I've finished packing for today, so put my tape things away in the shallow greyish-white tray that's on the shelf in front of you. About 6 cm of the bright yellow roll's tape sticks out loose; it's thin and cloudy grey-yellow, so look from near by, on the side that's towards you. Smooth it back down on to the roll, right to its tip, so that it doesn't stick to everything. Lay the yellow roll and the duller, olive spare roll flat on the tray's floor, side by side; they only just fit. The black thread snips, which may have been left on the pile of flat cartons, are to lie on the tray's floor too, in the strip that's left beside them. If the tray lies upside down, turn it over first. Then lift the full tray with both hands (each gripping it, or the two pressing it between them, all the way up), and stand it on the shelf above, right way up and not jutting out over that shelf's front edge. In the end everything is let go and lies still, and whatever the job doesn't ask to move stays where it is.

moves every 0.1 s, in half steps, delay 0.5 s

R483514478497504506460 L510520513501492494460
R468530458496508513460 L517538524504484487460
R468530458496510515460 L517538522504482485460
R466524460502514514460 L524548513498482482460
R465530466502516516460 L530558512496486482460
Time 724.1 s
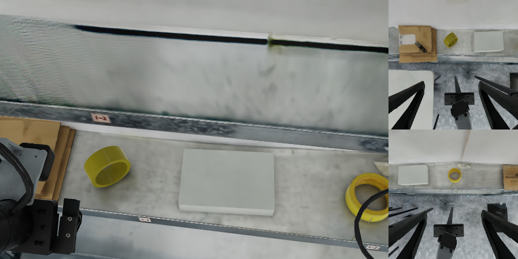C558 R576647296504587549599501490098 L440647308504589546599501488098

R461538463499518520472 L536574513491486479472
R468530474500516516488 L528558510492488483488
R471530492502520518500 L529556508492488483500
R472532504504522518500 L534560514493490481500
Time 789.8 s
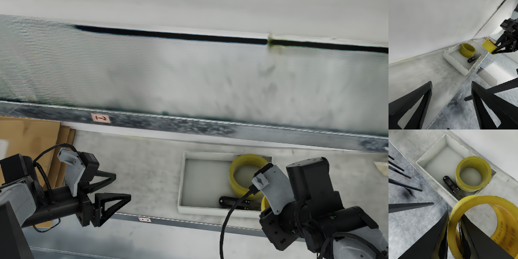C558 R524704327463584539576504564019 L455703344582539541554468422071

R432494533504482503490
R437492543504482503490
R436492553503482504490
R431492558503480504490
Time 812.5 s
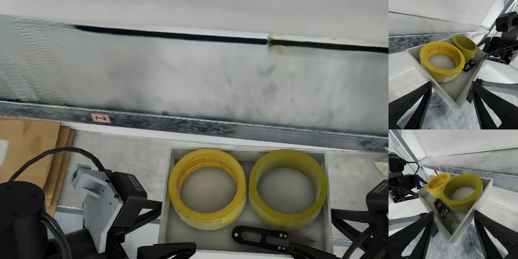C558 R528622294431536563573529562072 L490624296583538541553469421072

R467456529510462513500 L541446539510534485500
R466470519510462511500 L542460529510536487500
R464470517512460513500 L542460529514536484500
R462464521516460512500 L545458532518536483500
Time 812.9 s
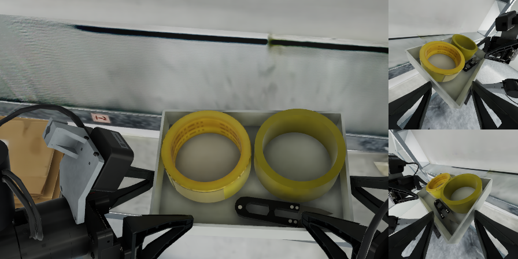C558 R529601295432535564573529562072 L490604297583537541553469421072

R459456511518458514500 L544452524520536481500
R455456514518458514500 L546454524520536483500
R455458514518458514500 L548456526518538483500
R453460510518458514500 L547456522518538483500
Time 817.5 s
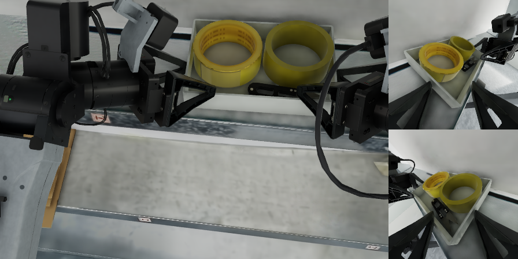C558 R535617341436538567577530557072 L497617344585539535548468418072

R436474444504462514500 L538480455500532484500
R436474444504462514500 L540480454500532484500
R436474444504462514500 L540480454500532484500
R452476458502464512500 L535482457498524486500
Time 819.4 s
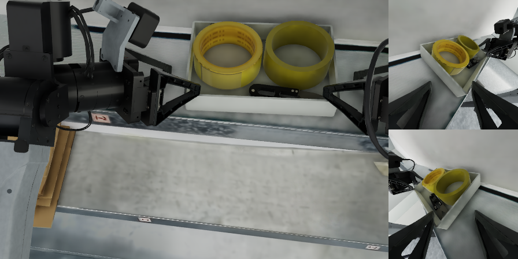C558 R544617340430542557571537560072 L491616344582542539555463425072

R489460445512494500500 L491466463512504498500
R490464453512494500500 L492468471512504498500
R492466455514494500500 L494468473514502498500
R492464455514496500500 L494466473514502498500
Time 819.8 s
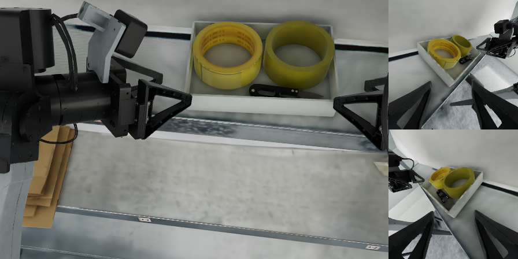C558 R544613333429541557571536561072 L489613336582541539555464424072

R490466453512496500500 L494468473512502498500
R490468455510496501500 L495474474510502499500
R493472461510496501500 L495474480512502498500
R494472469512496500500 L496474484512502498500
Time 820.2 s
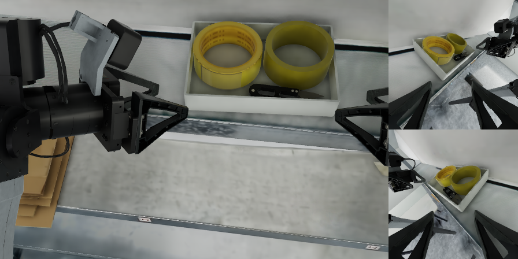C558 R544612328429541557570536562072 L488611331582542539554463424072

R494470471512496498500 L496476486512502498500
R492472473512496500500 L497478490510502499500
R493472477514496500500 L497480492510502499500
R495474478512496500500 L497480492510502499500
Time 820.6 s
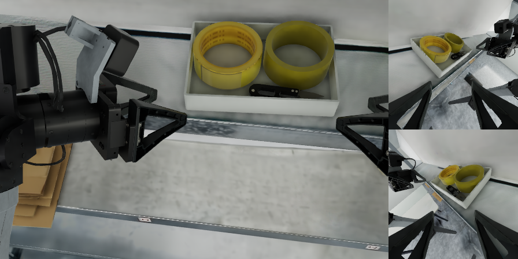C558 R543611325428541557570537562072 L488610328582541539554464424072

R495476476510496501500 L497480494510502499500
R495480480510496501500 L497484494508502499500
R494484487508496499500 L499490496
R497490490 L500496498
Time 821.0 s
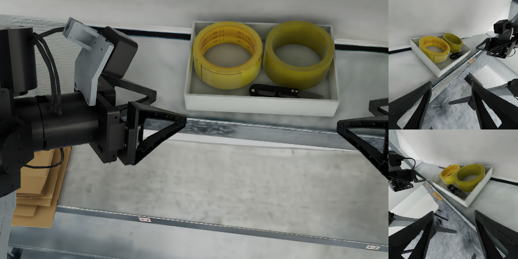C558 R543610324428541557570536562072 L488609327582541539554464424072

R500496498
hold
R503502504
R503504504
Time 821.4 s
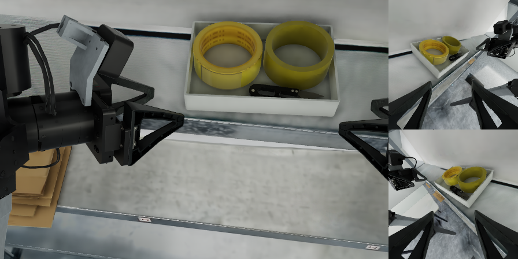C558 R542608322428539557569534564072 L487607327583539540553467422072

R503504506
R503506506
R501504506
R501504504
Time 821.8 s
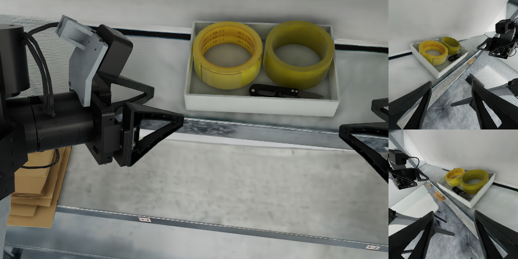C558 R542606320427538557568532566072 L488607326583539540553468421072

hold
hold
hold
hold
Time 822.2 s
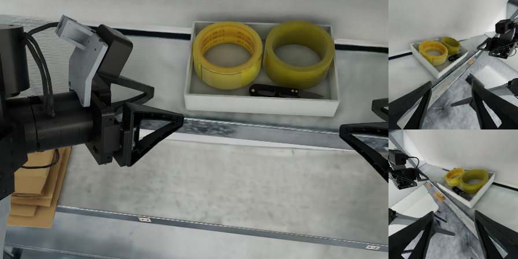C558 R542606320427538557568532566072 L488606326583539540553468421072

hold
hold
hold
hold
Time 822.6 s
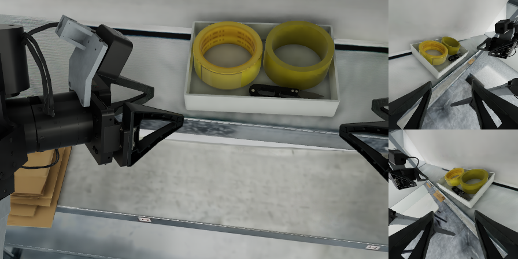C558 R542607321427538557568533565072 L487606326583539540553468422072

hold
hold
hold
hold
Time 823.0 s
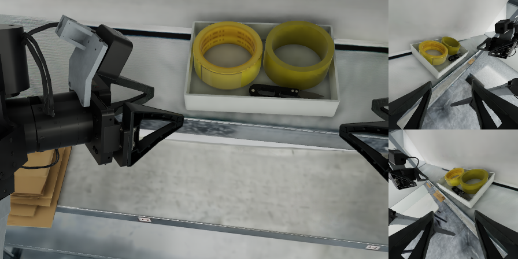C558 R542607321427538557568533565072 L487606326583539540553468422072

hold
hold
hold
hold
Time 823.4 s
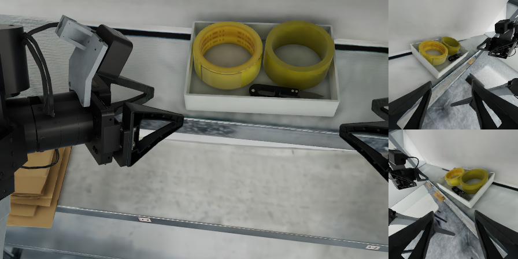C558 R542607321427538557568533565072 L487606326583539540553468422072

done
